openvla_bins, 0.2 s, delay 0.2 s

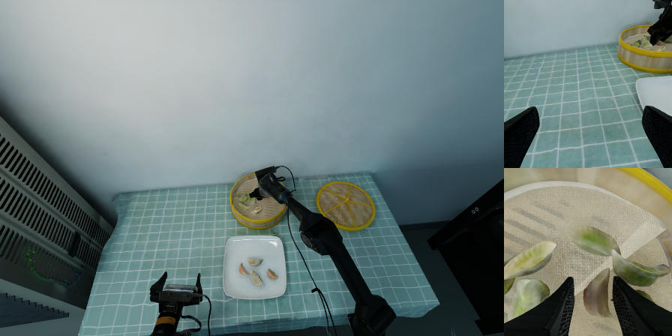R 55 120 1097, -2 29 96, 95 -28 11, 36. L -225 350 765, 1 -49 87, 100 7 2, 99. Camera 953, -3 -66 -75

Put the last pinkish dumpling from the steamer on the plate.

127 127 127 129 128 128 73 128 128 128 128 128 128 255
